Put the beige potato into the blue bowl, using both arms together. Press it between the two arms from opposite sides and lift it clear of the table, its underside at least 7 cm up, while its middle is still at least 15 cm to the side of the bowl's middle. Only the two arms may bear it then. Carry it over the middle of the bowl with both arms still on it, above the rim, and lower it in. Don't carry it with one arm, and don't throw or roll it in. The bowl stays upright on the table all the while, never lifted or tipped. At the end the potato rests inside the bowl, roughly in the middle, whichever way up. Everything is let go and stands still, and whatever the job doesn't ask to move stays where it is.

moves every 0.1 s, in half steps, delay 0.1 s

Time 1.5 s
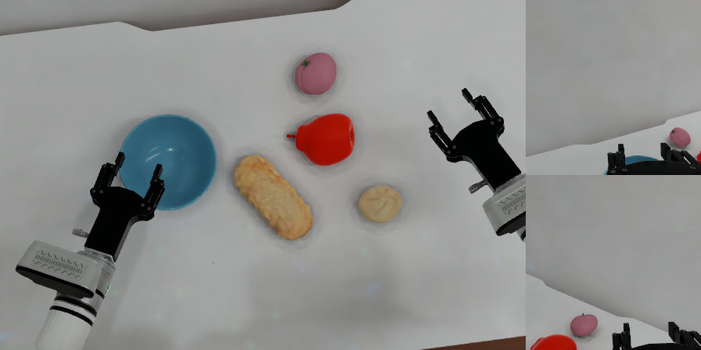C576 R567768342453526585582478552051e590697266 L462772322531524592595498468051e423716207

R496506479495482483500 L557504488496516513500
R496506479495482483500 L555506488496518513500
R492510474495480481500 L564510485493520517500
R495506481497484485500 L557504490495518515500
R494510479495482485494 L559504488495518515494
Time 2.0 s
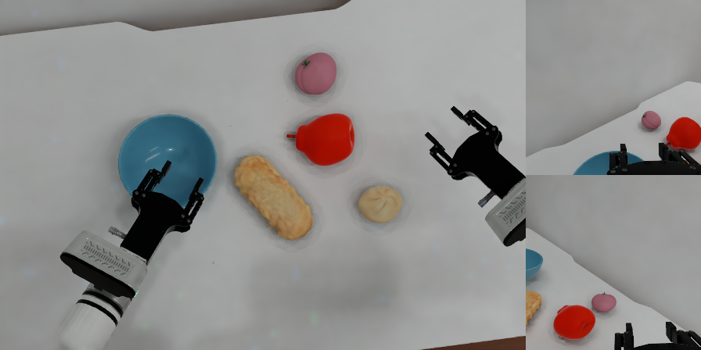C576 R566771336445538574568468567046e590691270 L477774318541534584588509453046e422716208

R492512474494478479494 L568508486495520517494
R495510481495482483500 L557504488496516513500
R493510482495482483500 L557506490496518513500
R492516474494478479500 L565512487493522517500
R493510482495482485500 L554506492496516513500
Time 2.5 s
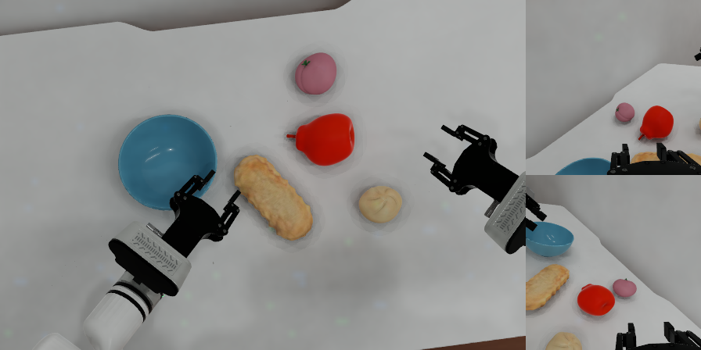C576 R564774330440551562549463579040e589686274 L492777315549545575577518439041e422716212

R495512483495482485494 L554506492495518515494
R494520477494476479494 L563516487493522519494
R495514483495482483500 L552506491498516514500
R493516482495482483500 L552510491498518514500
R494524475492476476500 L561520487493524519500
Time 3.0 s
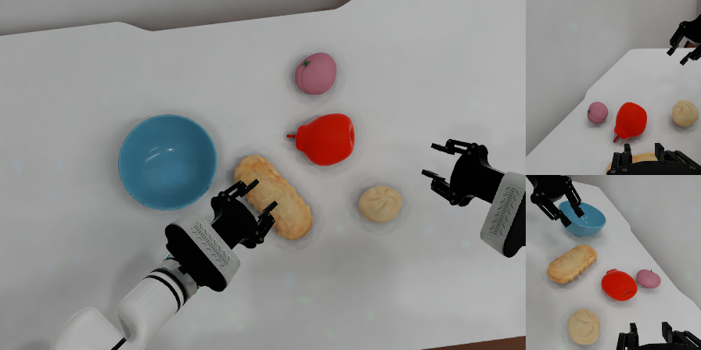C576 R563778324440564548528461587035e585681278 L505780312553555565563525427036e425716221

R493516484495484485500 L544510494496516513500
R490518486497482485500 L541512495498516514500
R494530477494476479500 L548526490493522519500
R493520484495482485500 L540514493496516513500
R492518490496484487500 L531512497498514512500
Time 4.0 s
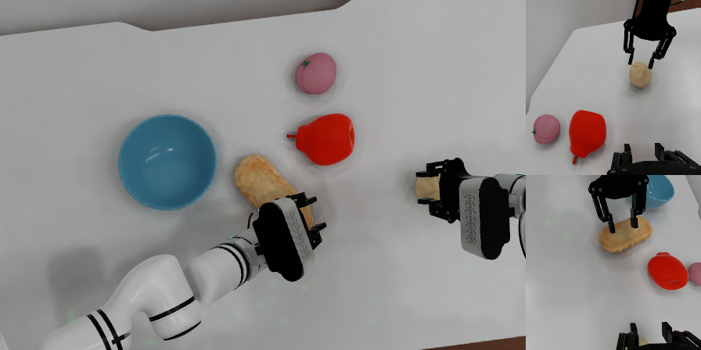C576 R562789317449583525490466594035e573679282 L523789307553573543534529410036e434710246

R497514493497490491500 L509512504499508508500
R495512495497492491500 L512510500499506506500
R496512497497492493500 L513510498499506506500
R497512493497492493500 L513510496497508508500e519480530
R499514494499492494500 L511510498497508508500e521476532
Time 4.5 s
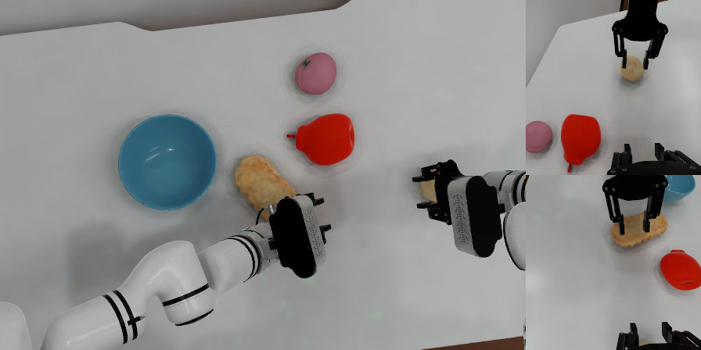C576 R561792316454587519481469593035e570679283 L526793307551577539526529408036e438706252

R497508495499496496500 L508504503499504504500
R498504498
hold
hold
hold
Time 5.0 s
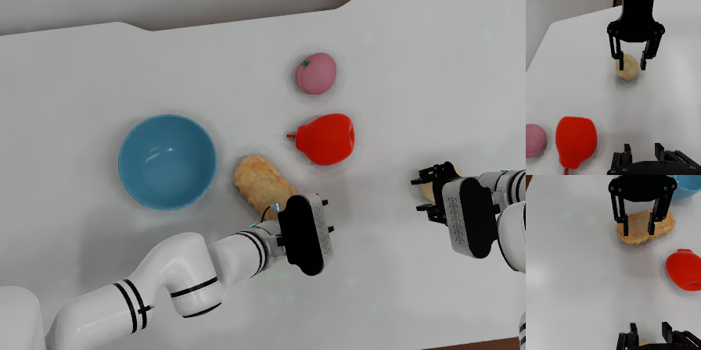C576 R561793315455588518478470593035e569679283 L527794307550579537523529407036e441703256

R515494509501496494500
R531488518504492487500
R547486535507490481505
R558490541506488477505
R539494529505492485500
R535504529507490485500
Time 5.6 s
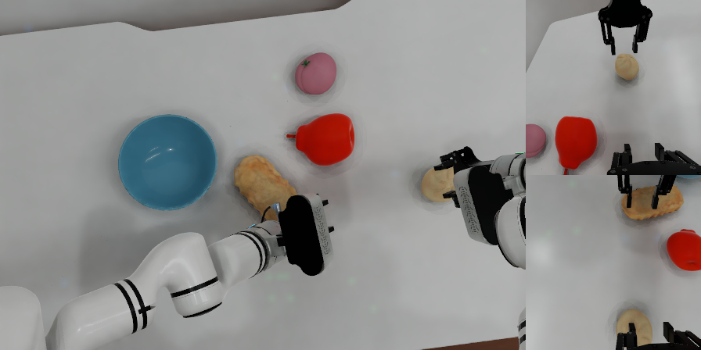C576 R571791321467593518468471590039e568678283 L527794307550579537523529407036e441703256

R547514533508488479500
R538512525505492483500 Le498490510
R524522512503492484500 Le498490510
R521530510505490485500 L497496506
R517532509504492487500
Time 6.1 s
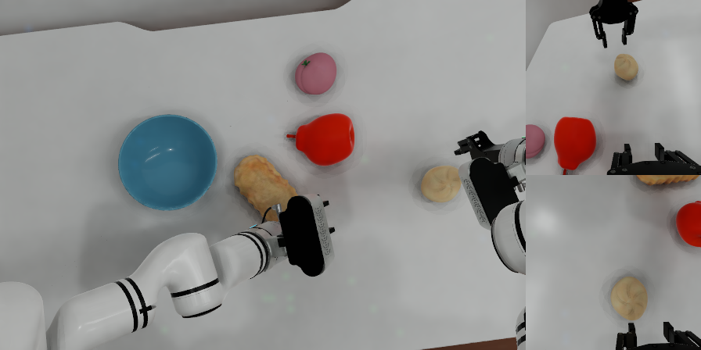C576 R580795327480596521456472585039e568680283 L527794307550579537523529407036e441702257

R515526507502494488500
R508516503501496492500
R502514500501496494500
R500516498501496494500
R498516498
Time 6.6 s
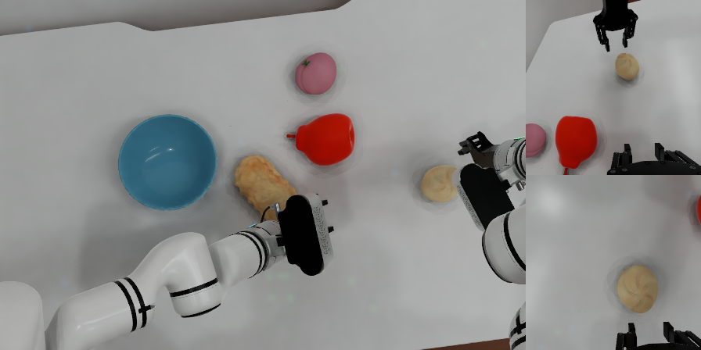C576 R583800329487597522450474583039e567684281 L527794307549579537523529407036e441702257

R498516498501498496500
R500516498503496494500
R498518498503496494500
R498510500
R496504501
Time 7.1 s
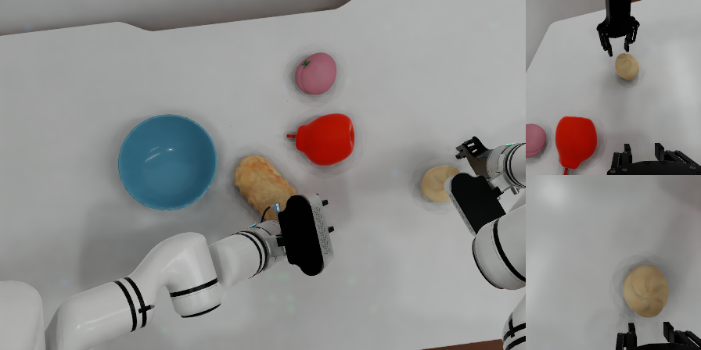C576 R583803329491597523446475581039e565686280 L527793307550579537523529407036e441702257

hold
hold
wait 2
R491510492 L503502492498498500500
R480518486 L507506483496496499500
R471516481498500502500 L513512472494492501500
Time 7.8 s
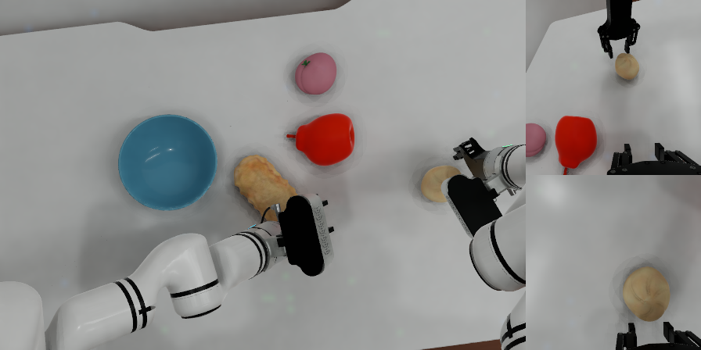C576 R582805328491597524446475581039e564686280 L527794306549579537524528407036e441703256

R470508484496500501500 L516516468489488502500
R469502482495500503500 L519522465488488500500
R465500479493498505500 L516526468490488500500
R460500476493500507500 L511534474489486502500e531506495
R458498476493498507500 L512534478487486502500e534500502
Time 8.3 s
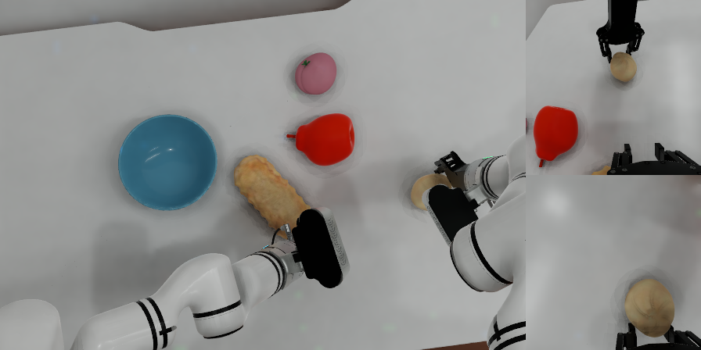C576 R574807323488597519447477582039e559686280 L530799299544582535534521408036e446707252

R458498474491500506500 L510528488491490503500
R462498477491500504500 L508524489490488500500
R474500485495498503500 L506514491494492501500
R478500486497498504500 L503510494496496501500
R478500486495500503500 L503510496496496501500e512488512
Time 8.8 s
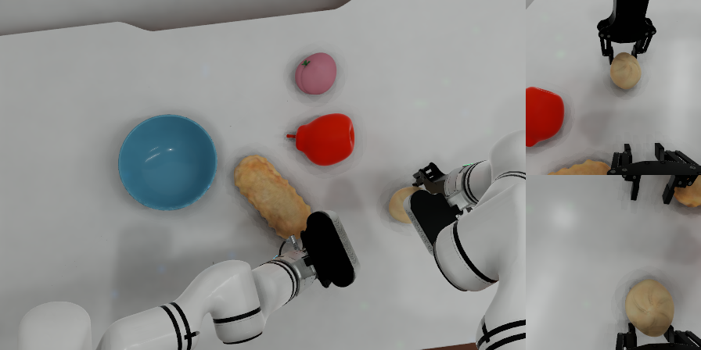C576 R566807317484598513448480583039e555685280 L531805296540585533541515410036e452708252

R474500487495500505500 L500508500496494499500e512486514
R481498491 L502502502
R487498492 L497504504
R485498493498500502500 L498504502
R485500493495500503500 L500504498498498502500
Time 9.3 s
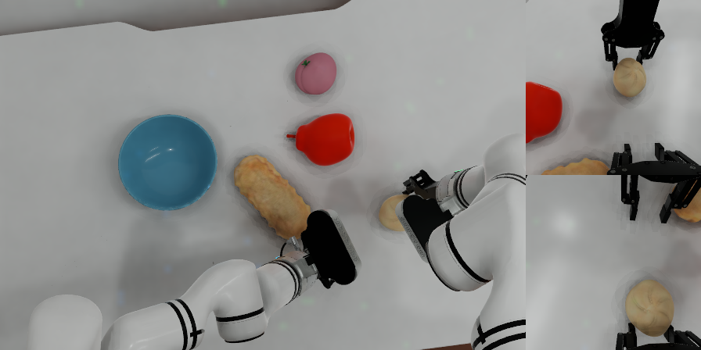C576 R562807314482598511448481584039e553685280 L531806296540586532544513411036e454706254

R485500493 L500504498
R487500492
R491500494
R494498499
hold
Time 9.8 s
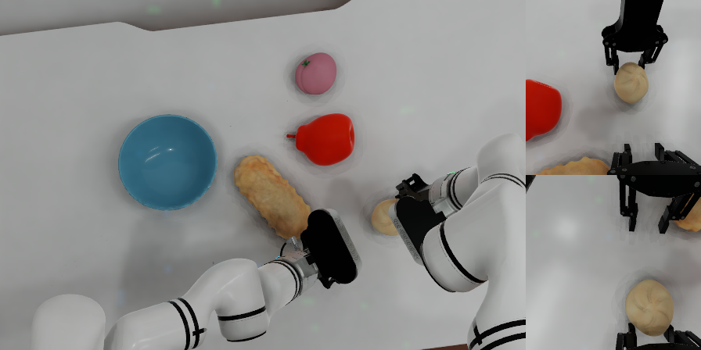C576 R560807313481598509448482584039e552684280 L531806296539587532544513411036e454706254

hold
hold
R491498496495502503494 L500500500500500500484
R484498489493502507494 L500500500500500500484
R479500482492502509488 L500502498500500500490
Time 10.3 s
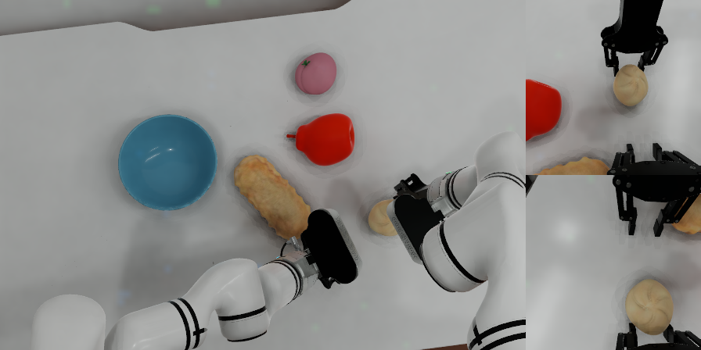C576 R558806312479598507450483585037e552685280 L531806296539587532544512411026e455706254

R477502480490504510491
R471500479490504510488
R472500477490504510492
R472502477490504510495 L498502500
R477502480492502509500
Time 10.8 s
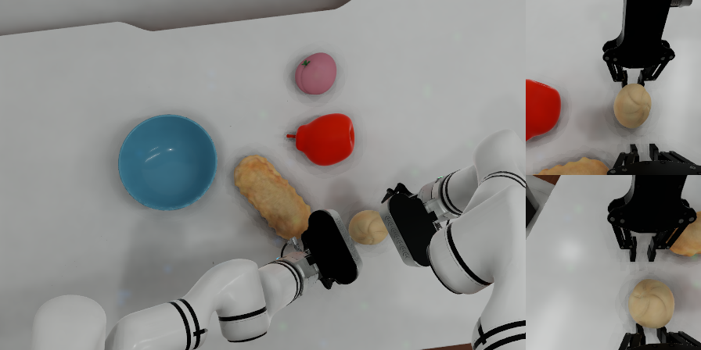C576 R551806307470596500454486588021e554686280 L532807296539586532544512411020e455706254

R484502485493502505500 Le503492507
R486500487 Le503492509
R488500490 L499498504
R487500492
R489500496 L504502503
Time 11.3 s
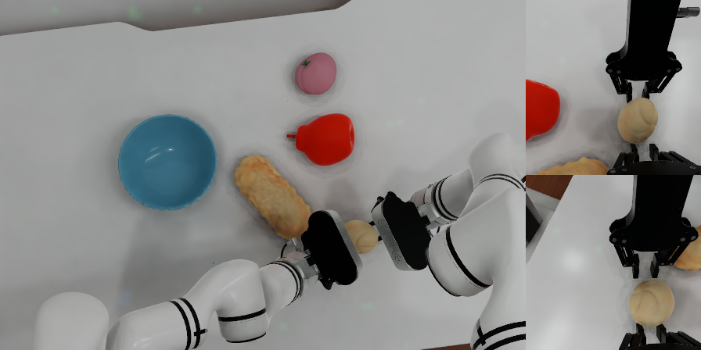C576 R547807304468595497456488589020e554687279 L532807296539586532544513411020e455705254

R489500496 L509500506
R489498496 L517498505
R491498496 L514498501
R494498499 L510496502
R494500499 L508496499
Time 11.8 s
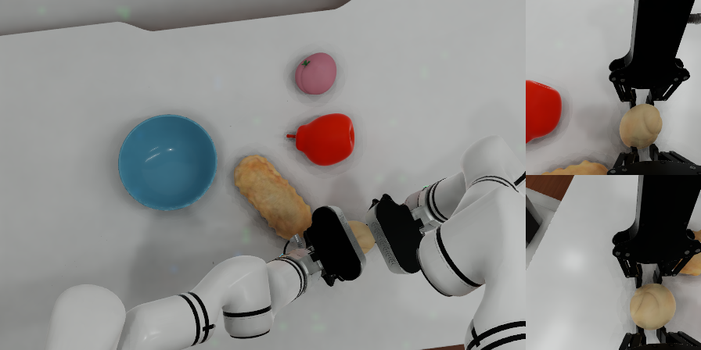C576 R546807303468595497456488589020e552686279 L532807297538587532545513411020e458703256

R494500499 L506498499
R494500499 L507498497
R496500499 L507498497
L507498497
L507498497
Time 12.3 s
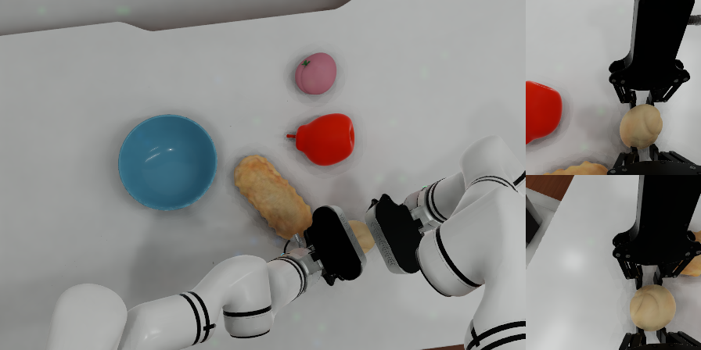C576 R545807303468595497456488589020e551686279 L532807297538587532545513411020e458702257

L507498497
R496486499 L506484499
R494472497 L508472499
R489456502 L505456505
R485446503 L503448507
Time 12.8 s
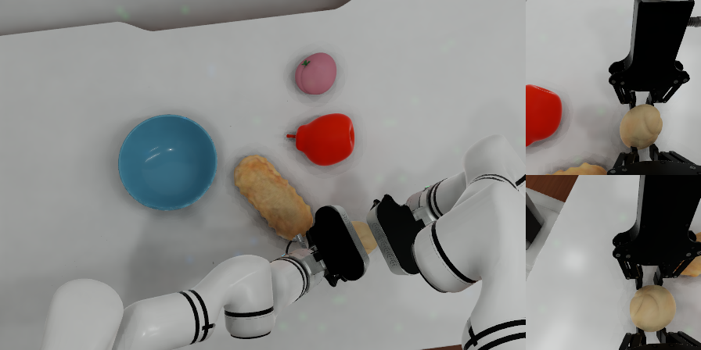C576 R546803302469595497455488589020e549682280 L533804296538587531545512411020e457701259

R481428507 L496428509
R474412508 L490412508
R472420509 L488420512
R472436509 L488436512
R479464504 L495464507
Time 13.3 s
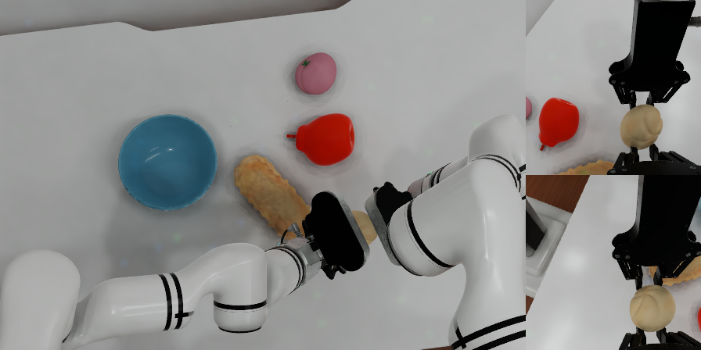C576 R543787303469595497456488589020e542669282 L531787298538587531545512411020e449693265

R485486503 L501486504
R490496498 L506494501
R490496498 L506496499
R490496498 L506496499
R490496498 L506496499
R490496498 L506496499
R490496498 L506496499
R473496505501504506500 L488494508502504498500
R455494510503506509500 L471494515504508499500
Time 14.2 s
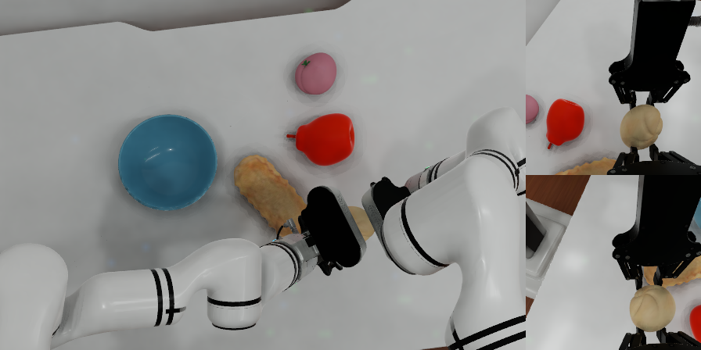C576 R542784304469595497456488589020e540667282 L529784299538587532544513411020e446691266

R438494517504510511500 L451494526506510501500
R427494521504512513500 L442492528506512501500
R444494516502508511500 L459492523504508499500
R444494518504506509500 L459492523504508499500e457494492
R433496520504510509500 L449494525506512501500e451492491
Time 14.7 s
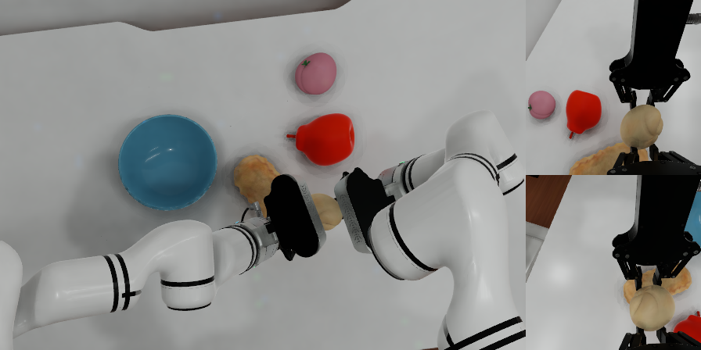C576 R530783308462592503465483592020e537666281 L517784304539586532535519408020e436686267

R427494523506512509500 L440494528506508501500
R427494523506510509500 L440494530506510501500
R425496523507510507500 L438494529506512503500
R424494527509510508500 L439494532506510503500e463484491
R426494527509510508500 L439494534506510501500e462494485
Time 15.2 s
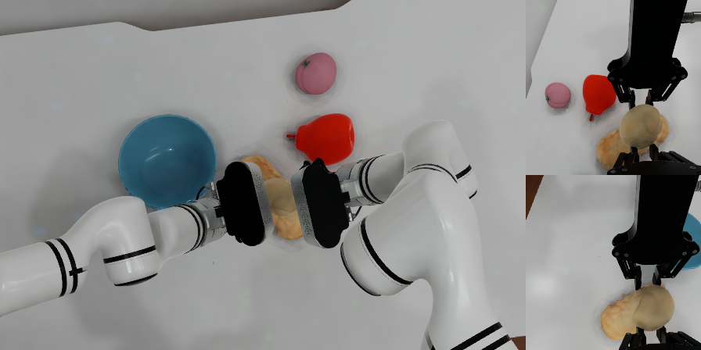C576 R514783314458590512476476594020e531666278 L501784311539586532522525406020e426681266

R424496527509510508500 L438498529504506501500
R424494527509510508500e485494491 L437498531506506501500
R424496525509512508500e487494492 L437498531508508503500
R424494529509512508500 L437498533506508501500e468516474
R424494527509510508500 L440500530506508501500e469528468
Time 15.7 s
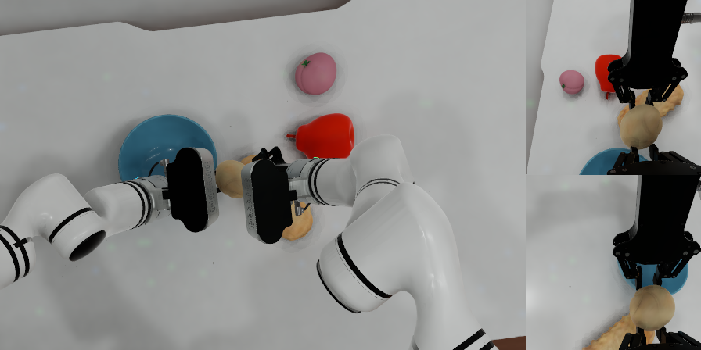C576 R498784320456587523489469594020e526666274 L484783319539586534509533406020e419679262

R423498523509510506500 L437508523504504501500
R423500519509510506500 L438510519504508503500
R432498518509508504500e493508493 L444508516502506502500
R451498512506506503500e506502503 L466508508500502502500
R465498516504506503500 L479508504500502500500
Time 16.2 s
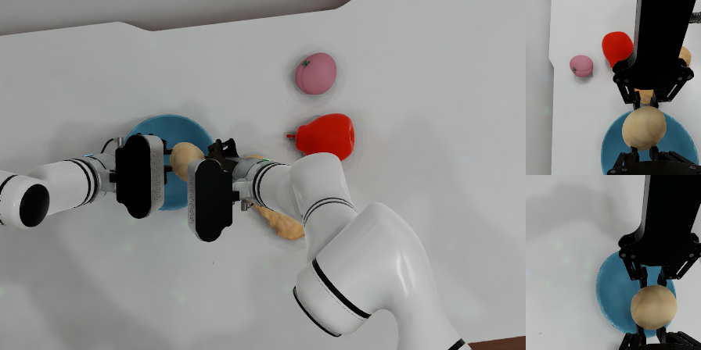C576 R482785325456583533499463593020e521669270 L468784326539585536500539408020e414685257

R469498517506506501500 L481508505502504500500
R470500511506504501500 L480510500500502502500
R474500508504504501500 L484508497498504502500
R478498508504504501500 L490506498
R482498507e507502505 L492506497498502500500
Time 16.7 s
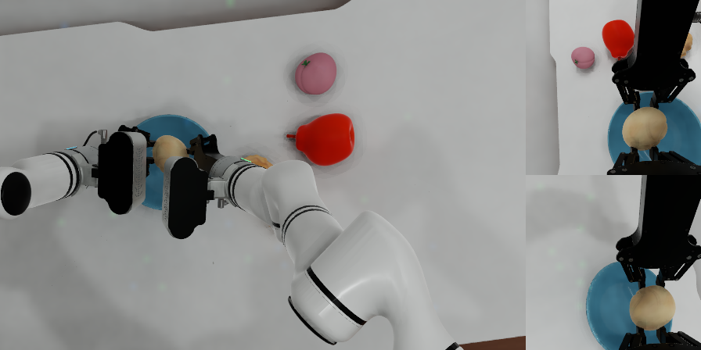C576 R475786327458582538505460591020e521671269 L462785330538585537495542409020e414686256

R482498507504502499500e511502508 L493506495
R484496511 L494504499500502500500
R484498509502506500500 L494504497
R490496508 L499504496
R495498503 L504504491
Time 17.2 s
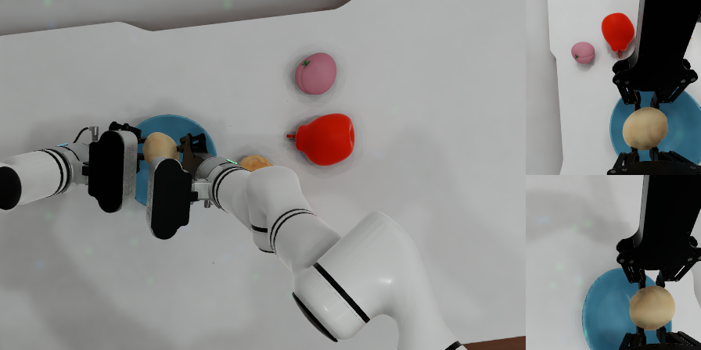C576 R472786328460582541507458590020e522673270 L459785331537585538493543410020e414687255

R497496504 L506502491
R497496506 L506502491
R497496504 L506502491
R497496506 L508502491
R497496504 L506502491
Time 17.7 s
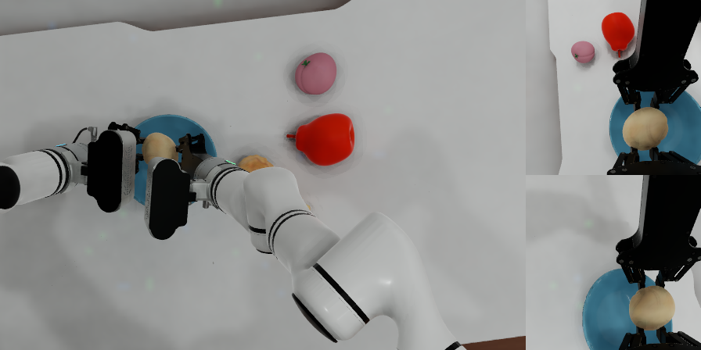C576 R472786328460582541507458590020e522673270 L459786331538585538494543410020e414688255

R497496504 L505502493
R497494504 L505502493
R497496504 L505502493
R497496504 L505502493
R497496504 L505502493
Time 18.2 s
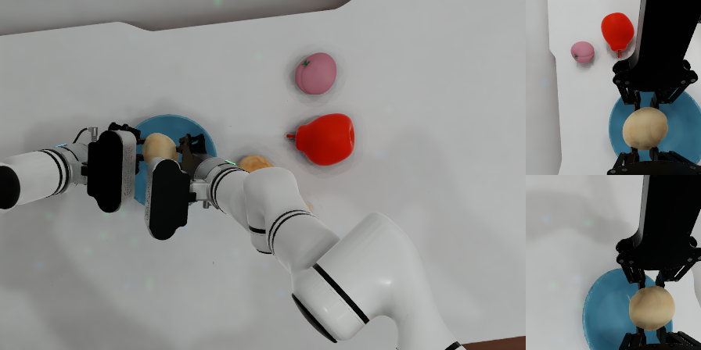C576 R472786328460582541507458590020e522673270 L459786331538585538494543410020e415688255

R499504506 L509510496
R501512508500500502500 L511518496
R503524507 L513530496496502499500
R506528509498500502500 L517532497494502499500
R505522505e557538522 L516526493494500499500
R508518510e550540515 L517518495
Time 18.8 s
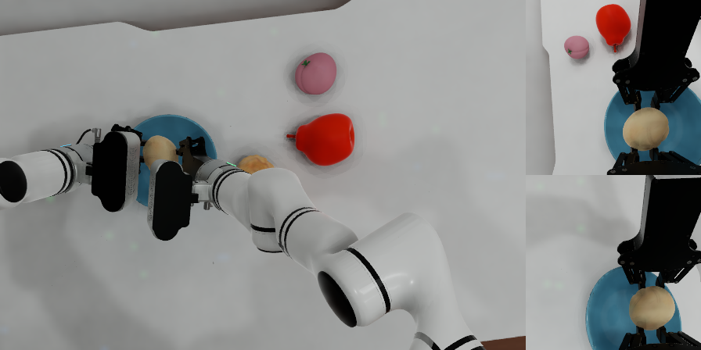C576 R472791328459582540508459591020e529680272 L459791331537586536492542409020e419691257

R506516511 L515518497
R509520508 L518518493
R508520503 L516518491
R506514501 L514512488
R504512501 L514512488
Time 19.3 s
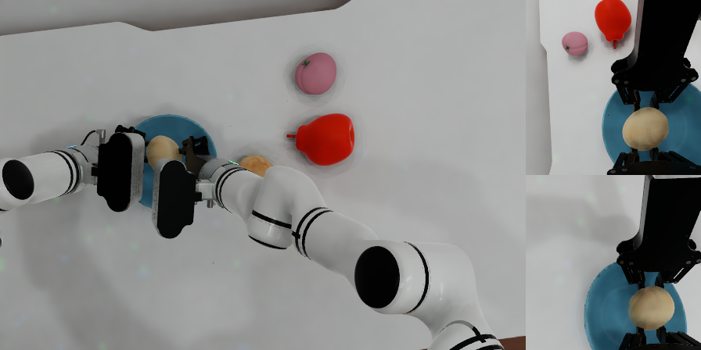C576 R472795330459582540507459591020e537689273 L460795332536585537493542410020e424694257

R500512500 L510516490
R500516498 L510518488
R500510498 L510514488
R502506498 L512506488
L512502490
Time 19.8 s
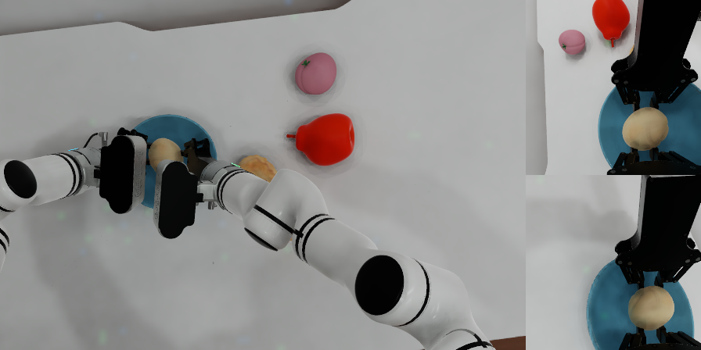C576 R473798330459582540508459591020e537693270 L460798332537585537493542410020e427695258

L510502490
L508502491
L508502491
L508502489
L508502489
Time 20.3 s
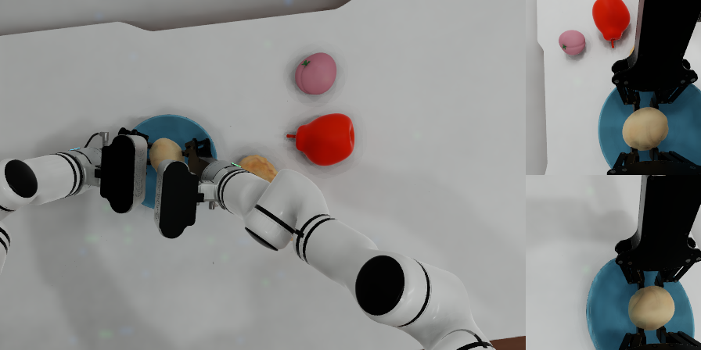C576 R473798330459582540508459591020e537694270 L460798332537585537493542409020e427695258

L508502491
L507502493
L507502493
R502498500 L501502492
R508498499 L497504493
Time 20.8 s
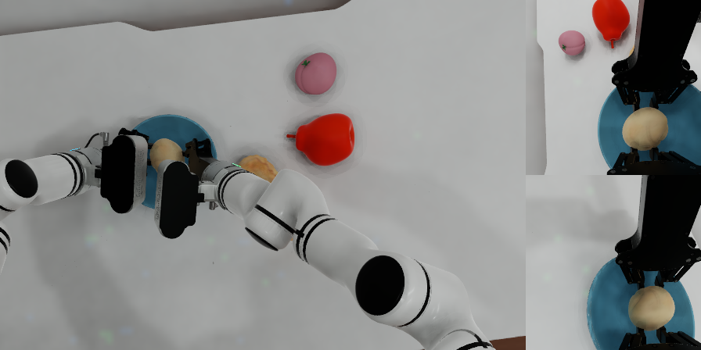C576 R473798330459582540508460591020e537693270 L460797332537585536493542409020e427695258

R510496502 L493504495
R509496504 L491502496
R510498502 L490502500
R510500502 L488502500
R510498502 L488498500
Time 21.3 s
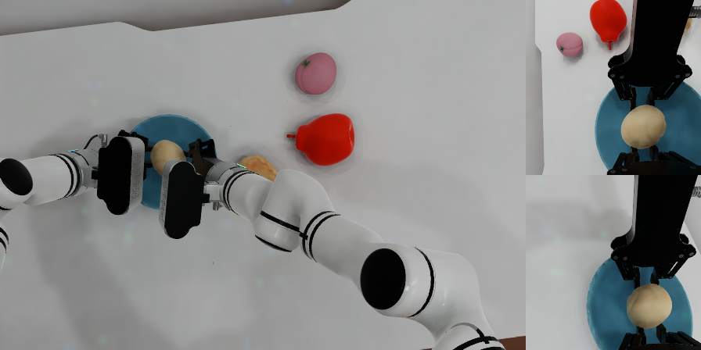C576 R474797329458581540509460591020e538690273 L460798331538585535492541409020e427695258

R512496500 L486496501
R513484496 L480486498
R513476494 L478476496
R515462497501492494500 L471462493
R515472497507496497500 L472476497
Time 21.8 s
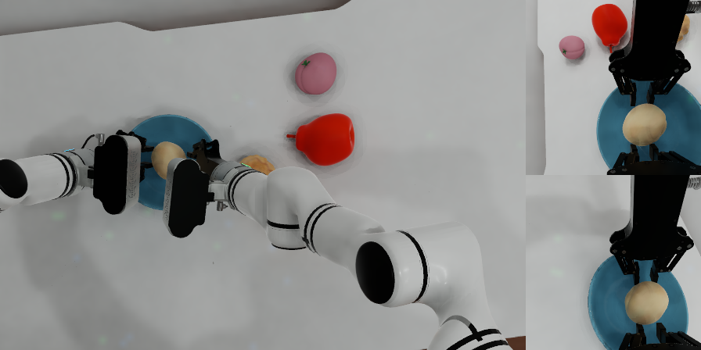C576 R476794328458582538509462592020e538683276 L460794330539585535493540409020e422693257

R520466500508500499500e582502529 L470472499
R539456489509500497540e600490534 L465454492500498502540
R548432492507500497540e593464535 L455436490502500502540
R555428500507500497530 L443436490501500504529
R558438494503502496511 L439440489501500504510
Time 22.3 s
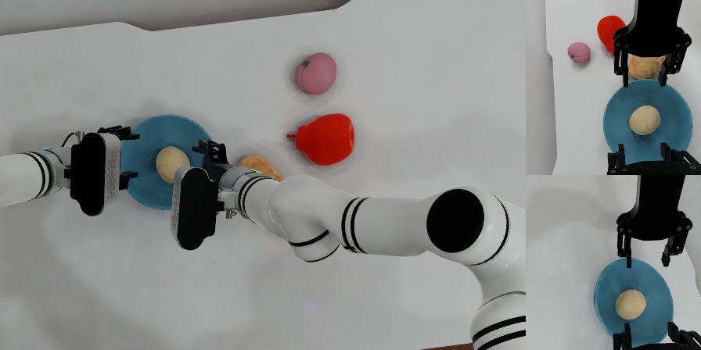C576 R480782323457582539507460591054e553676283 L455782327540585535493540409055e411686253

R552450493 L443452492
R545460498 L450462495
R528480501 L468480498
R515496505 L479494502
R509500504 L489500502
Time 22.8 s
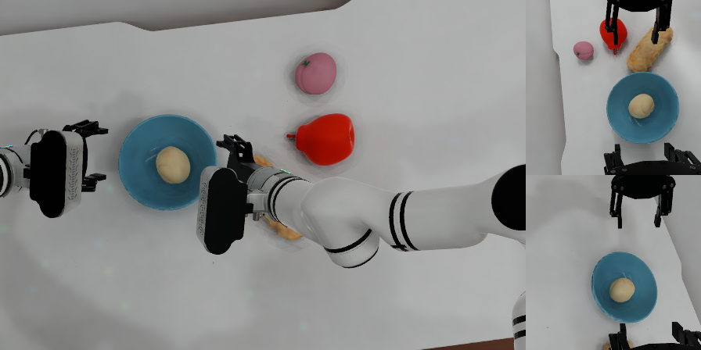C576 R488772321458582539507460591061e564668286 L446773325539585535492541409061e403678249

R508502503 L489500502
R508502503 L489500502
R508502503 L489500502
R506502503 L491502503
R504500501 L494502501
hold
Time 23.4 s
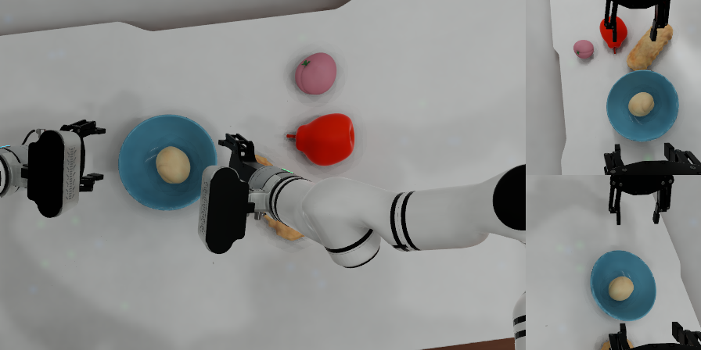C576 R489772321459582540507459591061e564668286 L445773325538586535493541409061e403678249

hold
hold
hold
hold
hold
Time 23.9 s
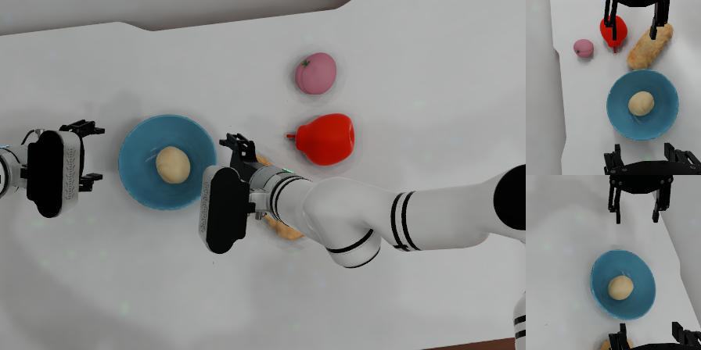C576 R489772321459582540507459591061e564668286 L445773325538586535493541409061e403678249

hold
hold
hold
hold
hold
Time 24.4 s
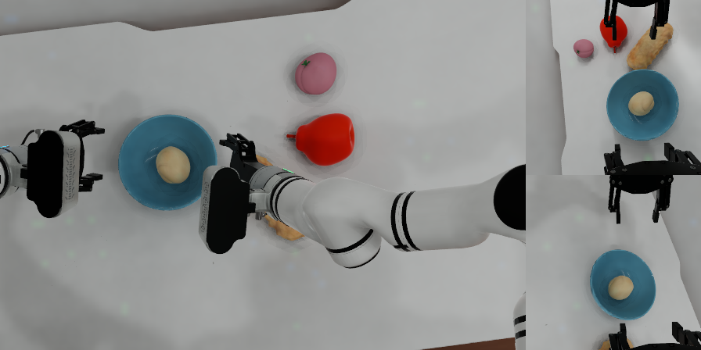C576 R489772321459582540507459591061e564668286 L445773325538586535493541409061e403678249

hold
hold
hold
hold
hold
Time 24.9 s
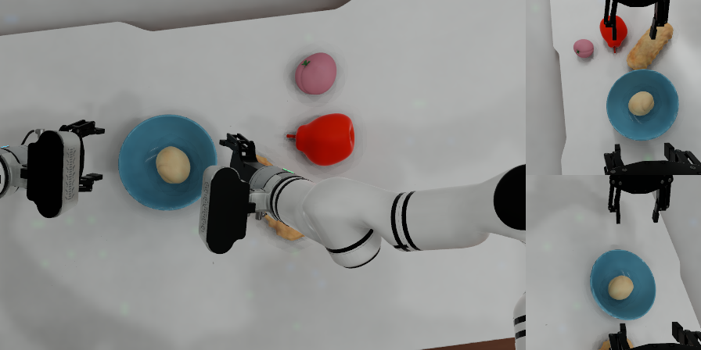C576 R489772321459582540507459591061e564668286 L445773325538586535493541409061e403678249

done
